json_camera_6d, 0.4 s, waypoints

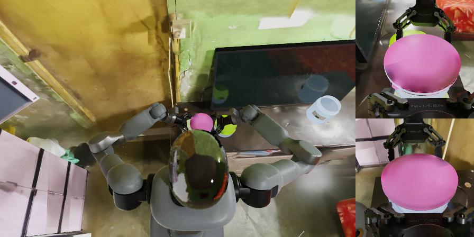R 189 49 1351, -75 25 62, 7 -89 45, 102. L 108 49 1354, 77 28 58, 3 88 -47, 102. Camera 1343, -2 -46 -89
{"right": {"position": [0.189, 0.049, 1.351], "rotation": [-0.661, -0.378, -0.648, 0.071, -0.891, 0.448], "gripper": 0.102}, "left": {"position": [0.108, 0.049, 1.354], "rotation": [0.642, -0.379, -0.667, 0.029, 0.881, -0.473], "gripper": 0.102}}

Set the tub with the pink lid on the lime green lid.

{"right": {"position": [0.295, 0.026, 1.344], "rotation": [-0.656, -0.380, -0.652, 0.067, -0.890, 0.451], "gripper": 0.102}, "left": {"position": [0.222, 0.023, 1.345], "rotation": [0.635, -0.371, -0.678, 0.024, 0.886, -0.463], "gripper": 0.102}}
